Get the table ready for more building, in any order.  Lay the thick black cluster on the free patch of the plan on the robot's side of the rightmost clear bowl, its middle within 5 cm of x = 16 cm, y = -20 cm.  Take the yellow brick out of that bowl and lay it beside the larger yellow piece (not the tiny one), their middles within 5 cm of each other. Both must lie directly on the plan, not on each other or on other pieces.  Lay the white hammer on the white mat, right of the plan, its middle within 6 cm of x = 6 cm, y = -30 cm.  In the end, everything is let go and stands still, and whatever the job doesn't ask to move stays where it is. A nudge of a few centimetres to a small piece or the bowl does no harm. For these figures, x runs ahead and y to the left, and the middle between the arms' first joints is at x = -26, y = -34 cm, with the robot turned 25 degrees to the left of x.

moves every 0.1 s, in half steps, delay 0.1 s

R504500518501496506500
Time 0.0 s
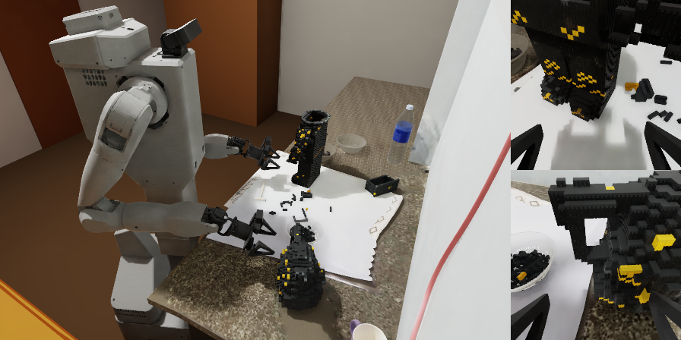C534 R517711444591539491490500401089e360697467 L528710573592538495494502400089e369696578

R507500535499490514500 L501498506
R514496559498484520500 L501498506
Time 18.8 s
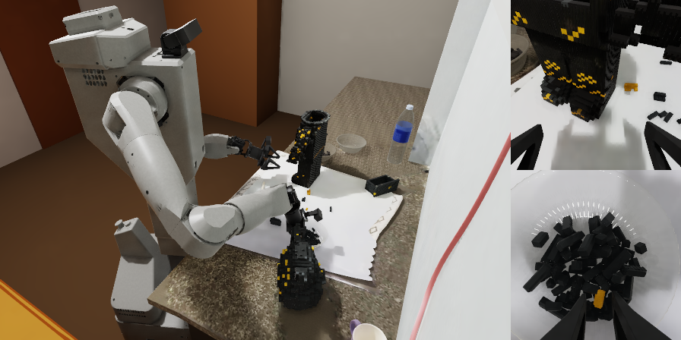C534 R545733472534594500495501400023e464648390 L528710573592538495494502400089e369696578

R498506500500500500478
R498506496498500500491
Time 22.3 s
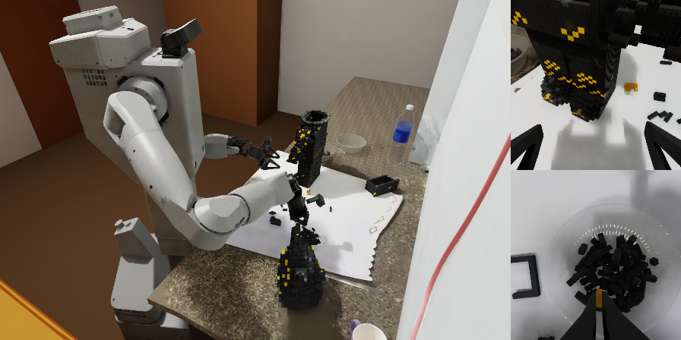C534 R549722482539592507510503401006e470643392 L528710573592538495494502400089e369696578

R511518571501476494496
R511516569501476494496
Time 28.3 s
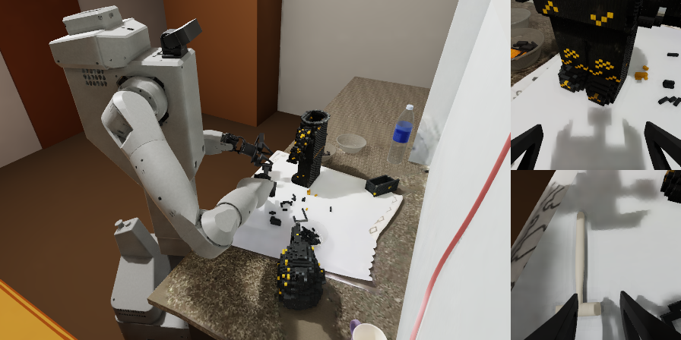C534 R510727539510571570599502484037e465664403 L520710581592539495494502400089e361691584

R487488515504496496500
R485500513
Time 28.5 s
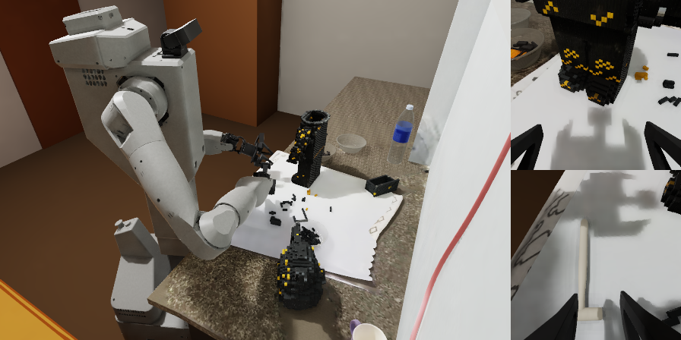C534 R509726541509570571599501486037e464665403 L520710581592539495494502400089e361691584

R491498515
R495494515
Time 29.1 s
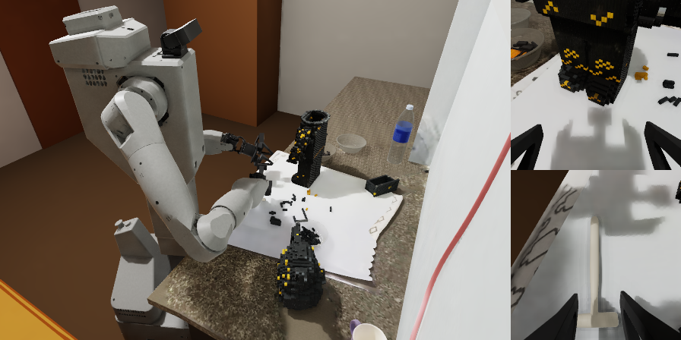C534 R505729543509570571599502486037e461669405 L520710581592539495494502400089e361691584

R505488506
R509486505
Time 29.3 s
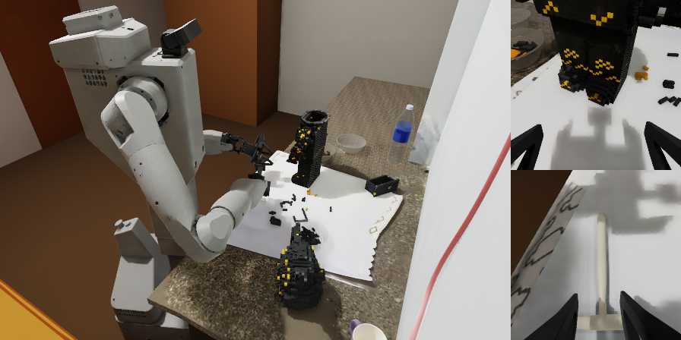C534 R504729543509570571599502486037e461669405 L520710581592539495494502400089e361691584

R511486505
R511486505
R509486505
R506490503
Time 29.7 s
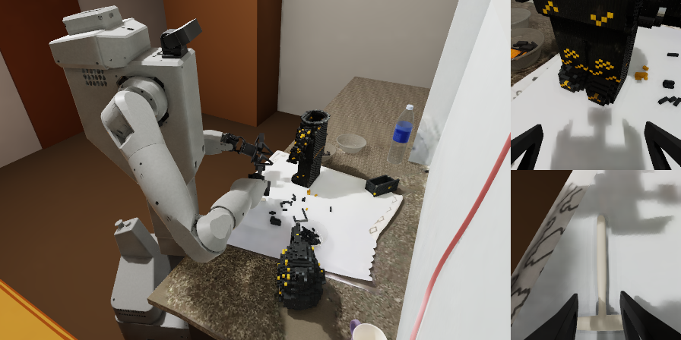C534 R504729543509570571599502486037e461669405 L520710581592539495494502400089e361691584

R504492502
R504494502
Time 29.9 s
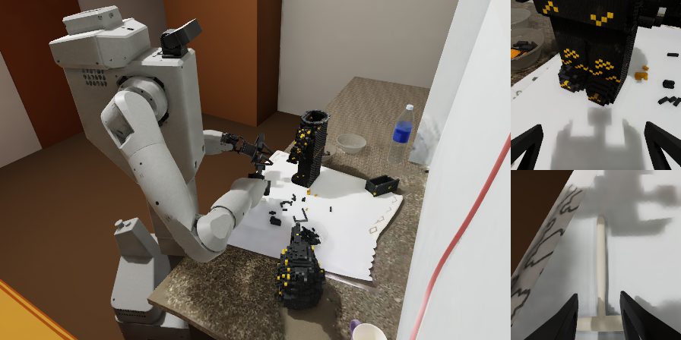C534 R505729543509570571599501486037e461669405 L520710581592539495494502400089e361691584

R502496500
hold
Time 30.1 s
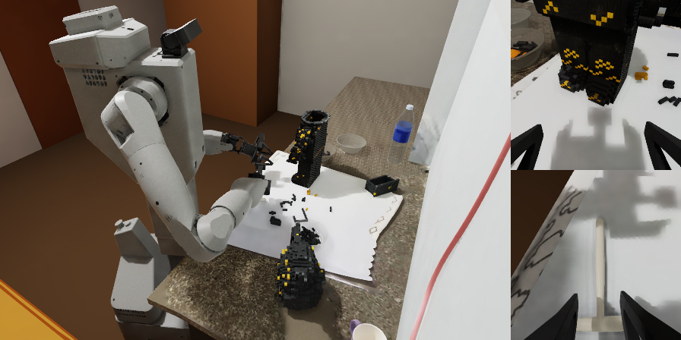C534 R505728543509570571599501486037e461669405 L520710581592539495494502400089e361691584

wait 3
R503516512
R506530522
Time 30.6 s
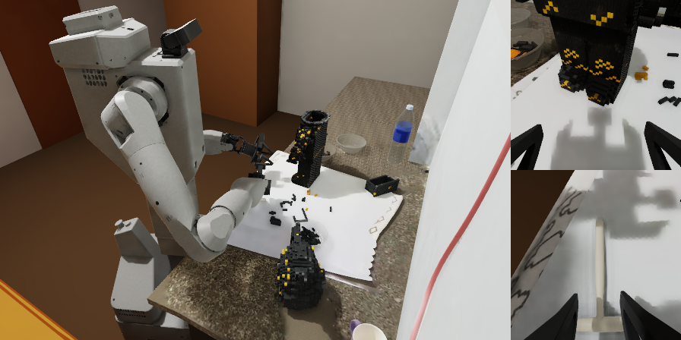C534 R505728544510570571599501486037e461669406 L520710581592539495494502400089e361691584

R506536526500502502500
R496524518
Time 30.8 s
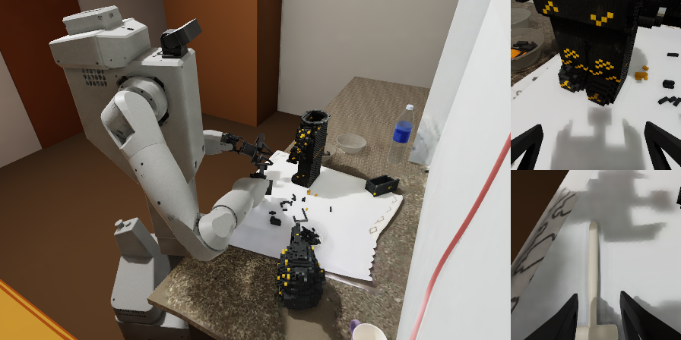C534 R508731546511569571599500485037e462671408 L520710581592539495494502400089e361691584

R491522513
R497522510
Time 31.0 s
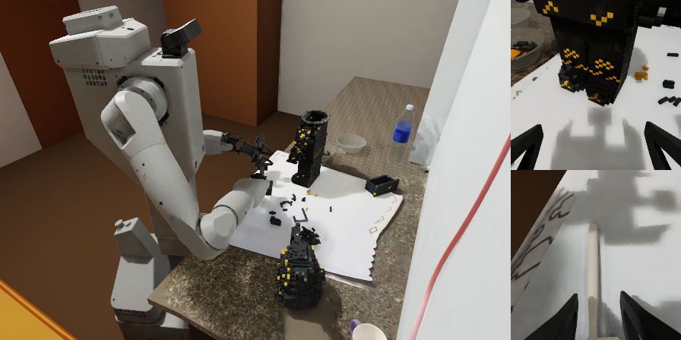C534 R507732548510569572599501485037e462672410 L520710581592539495494502400089e361691584

R499522508e489518515
R497520510e489518513
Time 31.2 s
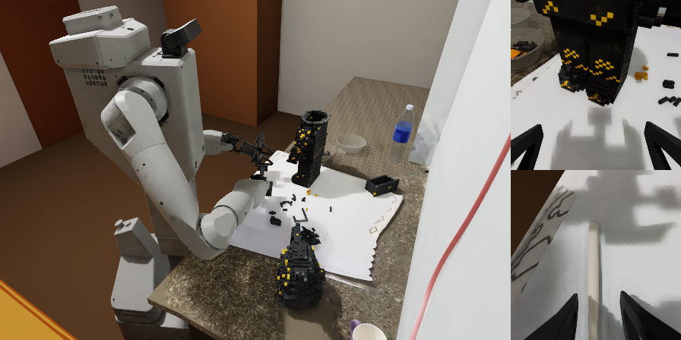C534 R508734548511569571599500485037e462673411 L520710581592539495494502400089e361691584

R491520511
R495520509
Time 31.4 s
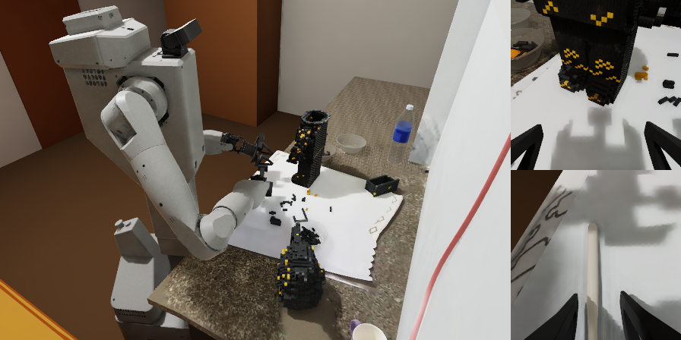C534 R507736549510569571599501485037e461674412 L520710581592539495494502400089e361691584

R499518508
R497514506
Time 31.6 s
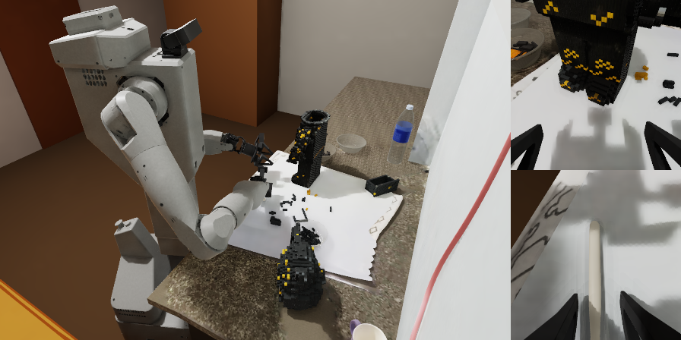C534 R508737550511569571599501484037e461675413 L520710581592539495494502400089e361691584

R494510505500500500463
R494506503500500500463
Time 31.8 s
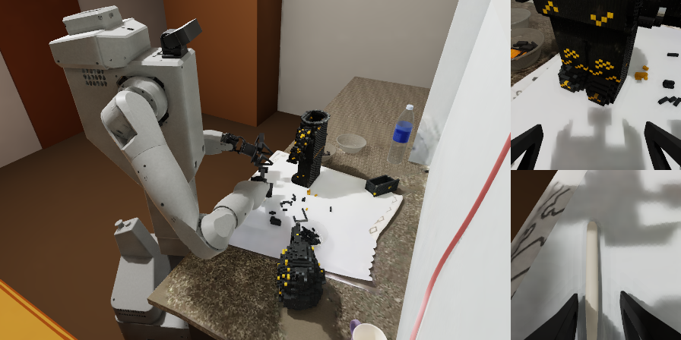C534 R508737551511569572599501485023e461675414 L520710581592539495494502400089e361691584

R496506500500500502478
R494506501500498502491
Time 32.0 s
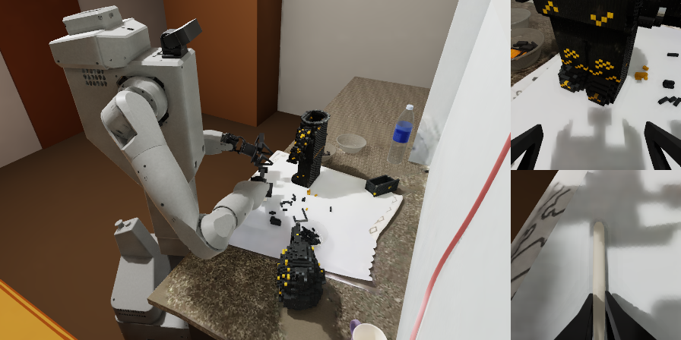C534 R508737551511569572599500485011e461675414 L520710581592539495494502400089e361691584

R496506498500498500491
R496506498498500500491
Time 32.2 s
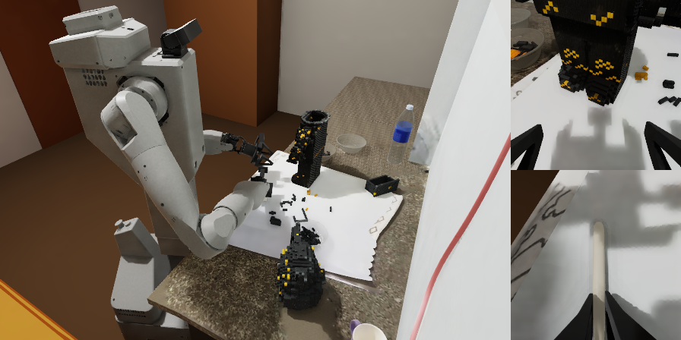C534 R508737551511569572599500485011e461675414 L520710581592539495494502400089e361691584

R498504498
R496504498
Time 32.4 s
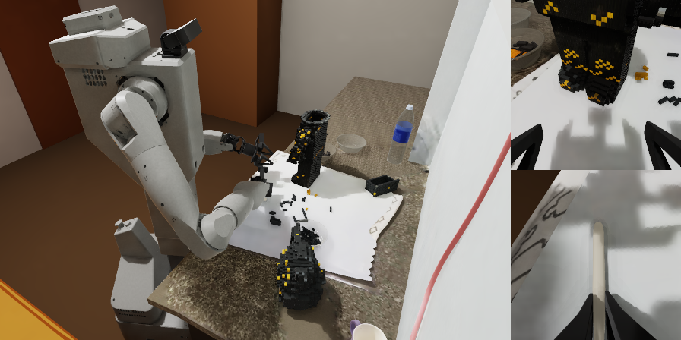C534 R508737551511569572599500485011e461675414 L520710581592539495494502400089e361691584

R498504498
hold
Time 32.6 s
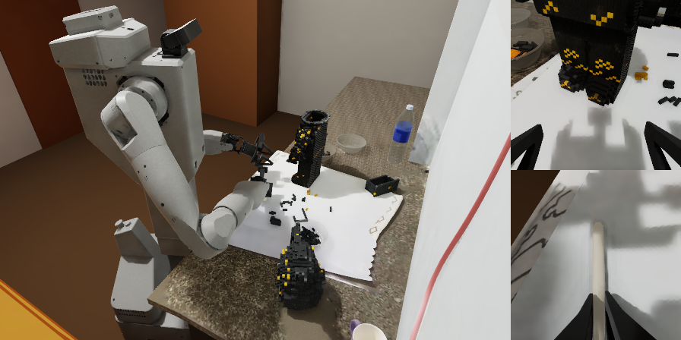C534 R508737551511569572599500485011e461675414 L520710581592539495494502400089e361691584

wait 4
R498480496
R497456492
R491452469
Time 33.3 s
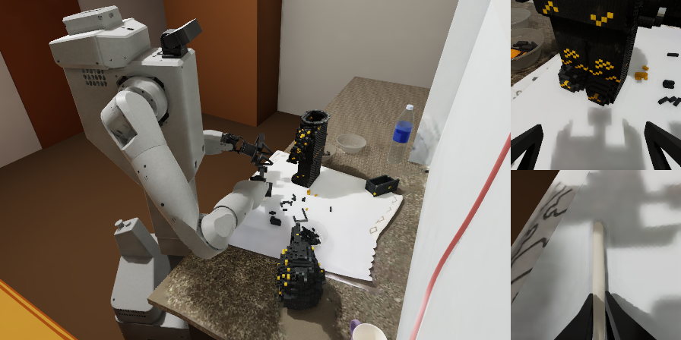C534 R505736550510571570599501485011e461675413 L520710581592539495494502400089e361691584

R489454447
R494460434
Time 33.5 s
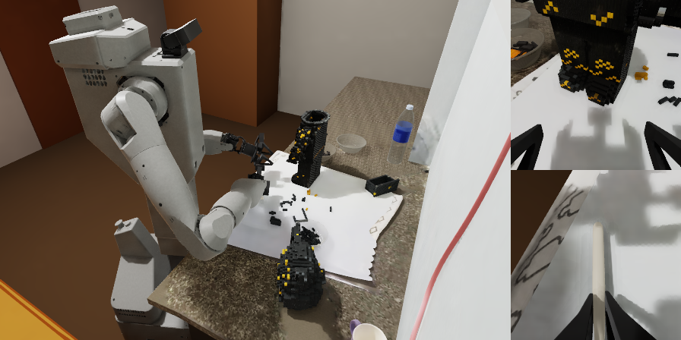C534 R503732546509570571599501486011e459672408 L520710581592539495494502400089e361691584

R491474431
R487482431e454480440
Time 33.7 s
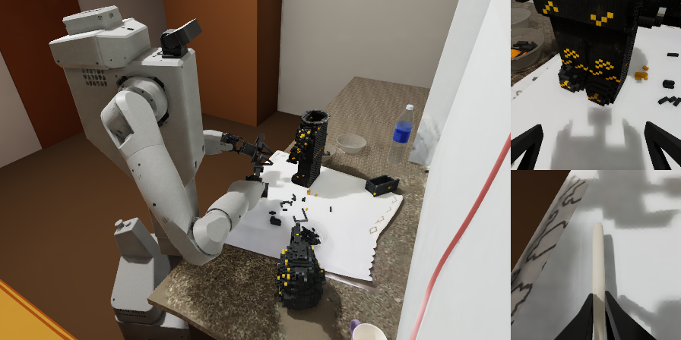C534 R502731539510571570599501485011e456670402 L520710581592539495494502400089e361691584

R483486431e448480443
R490492455
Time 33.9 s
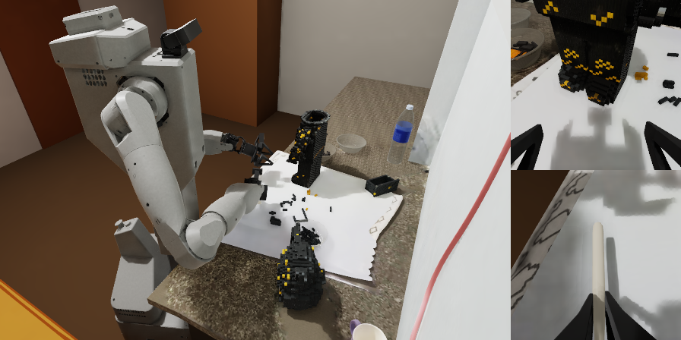C534 R501729532511570571599500485011e452668397 L520710581592539495494502400089e361691584

R484494455
R485488449
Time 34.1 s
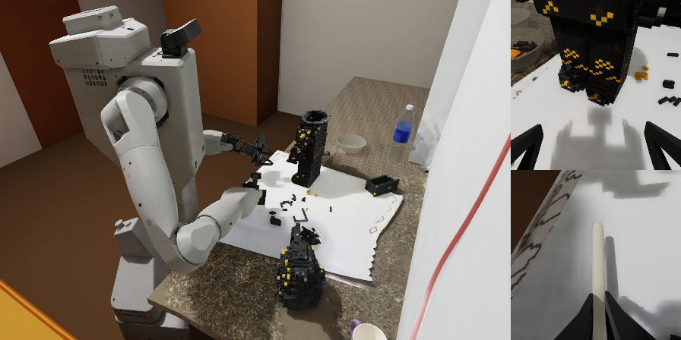C534 R499731528510571570599501484011e449666393 L520710581592539495494502400089e361691584

R480484436
R493492448
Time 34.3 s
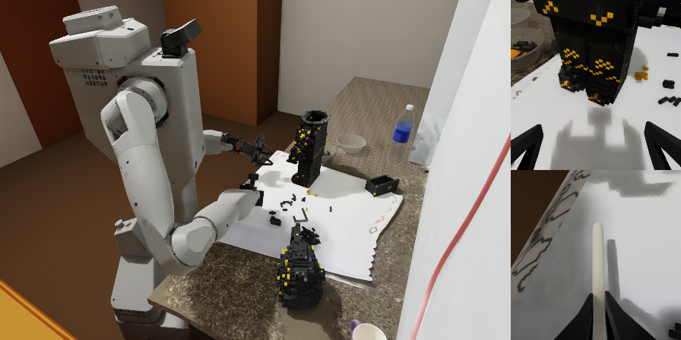C534 R496729522510570571599501485011e445663389 L520710581592539495494502400089e361691584

R491494451
R483488449
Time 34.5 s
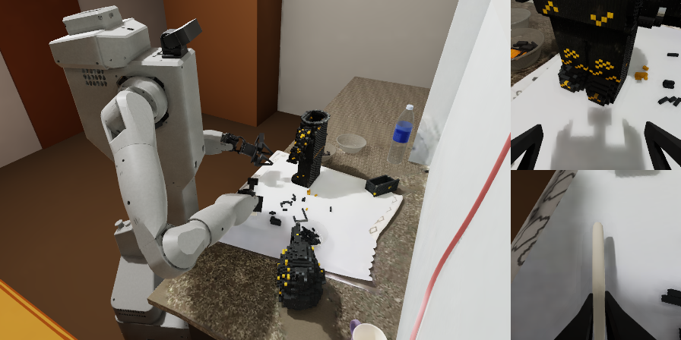C534 R496730517511571570599501484011e442660385 L520710581592539495494502400089e361691584

R478488436
R491494449e459478470
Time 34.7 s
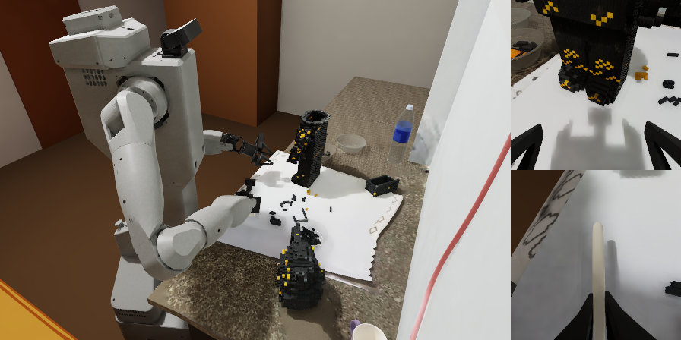C534 R493729511510570571599501485011e439658381 L520710581592539495494502400089e361691584

R491492451e459480472
R481488450
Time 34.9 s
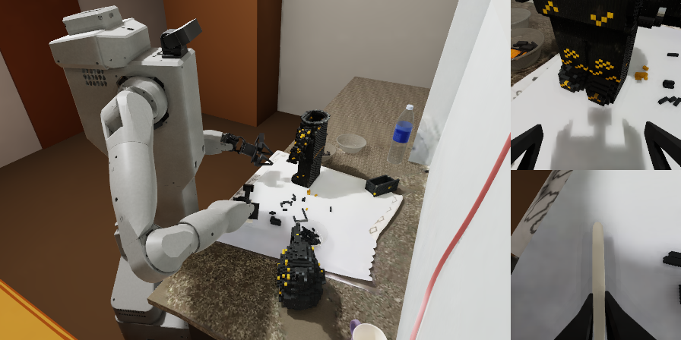C534 R492730506510570570599501484011e435655378 L520710581592539495494502400089e361691584

R476490434
R493494448
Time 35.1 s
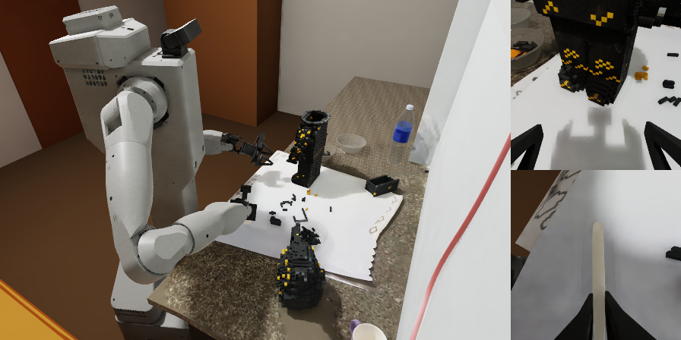C534 R489729500510570571599501485011e431652375 L520710581592539495494502400089e361691584

R494502456
R491504465
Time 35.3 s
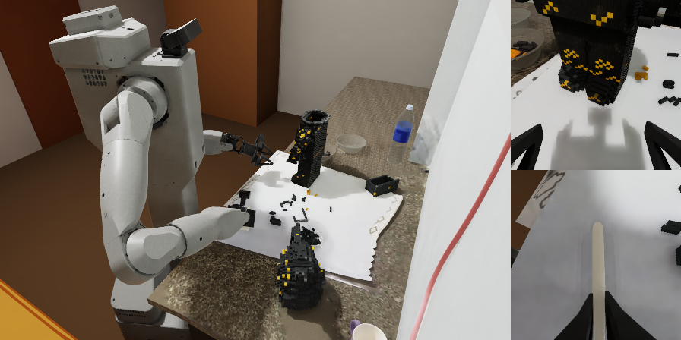C534 R489730495511570570599501484011e428649373 L520710581592539495494502400089e361691584

R486508461
R490508459
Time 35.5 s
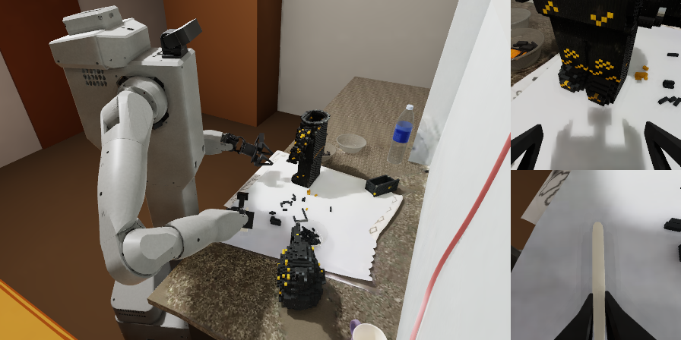C534 R486731492510570571599501485011e426647371 L520710581592539495494502400089e361691584

R497502472
R501504488
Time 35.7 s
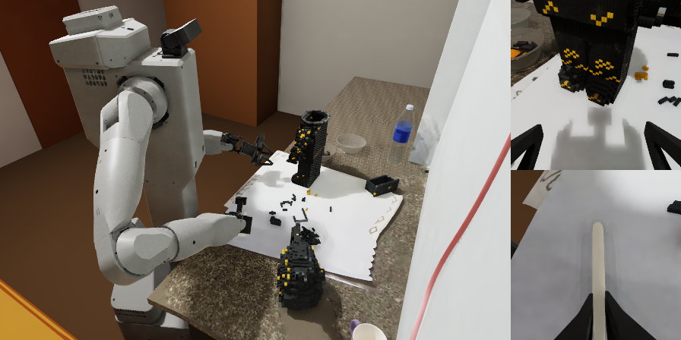C534 R485733488510570570599501484011e424646370 L520710581592539495494502400089e361691584

R504508498
R504510502
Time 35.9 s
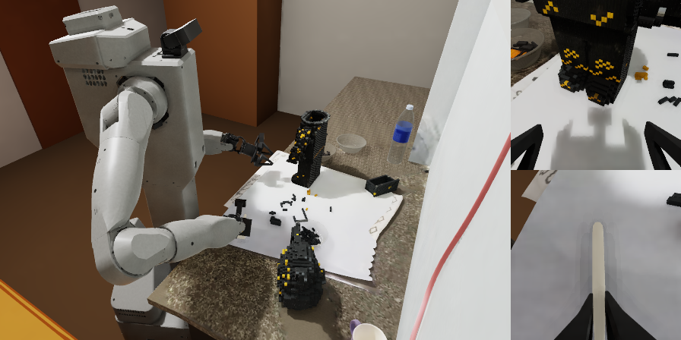C534 R485734486510570570599501484011e423646370 L520710581592539495494502400089e361691584

R505506506
R507506505
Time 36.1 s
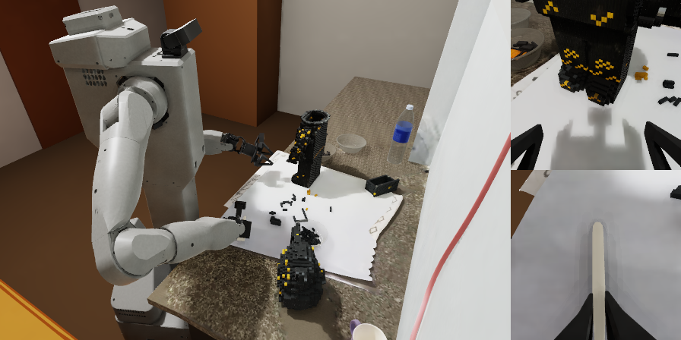C534 R485736486510570570599501484011e423646370 L520710581592539495494502400089e361691584

R505506506
R505504506e494512505
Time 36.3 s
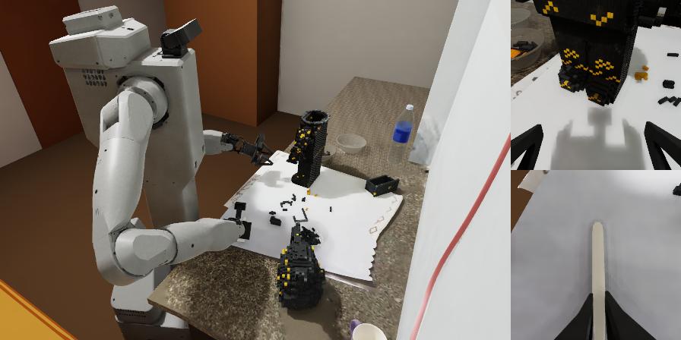C534 R485737487510570571599501485011e423647371 L520710581592539495494502400089e361691584

R504502504e492510505
R500504502
